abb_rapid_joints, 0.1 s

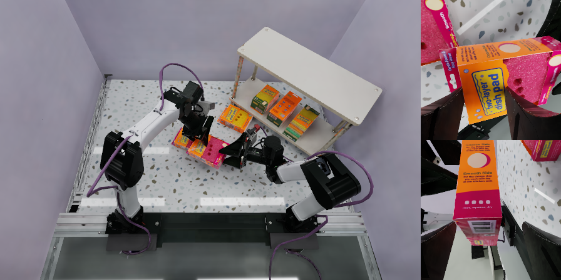R joints 26 91 20 57 -45 79, 236 -36 137, 33 93 -17, -4 -17 -99, 85. L joints -31 107 94 -62 23 -5, 289 54 157, 1 -46 -89, -48 -78 40, 53. Camera -139 44 962, 47 -3 -88, -1 -100 3
T_ROB_R: MoveAbsJ [25.8,91.2,20.5,56.9,-44.6,79.2], vmax, fine, tool0;
T_ROB_R: g_MoveTo 85.5;
T_ROB_L: MoveAbsJ [-30.8,107.1,94.1,-61.7,22.6,-5.5], vmax, fine, tool0;
T_ROB_L: g_MoveTo 53.1;

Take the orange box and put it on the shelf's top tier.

T_ROB_R: MoveAbsJ [26.4,91.8,21.9,58.9,-44.7,80.1], vmax, fine, tool0;
T_ROB_R: g_MoveTo 86.4;
T_ROB_L: g_MoveTo 49.1;
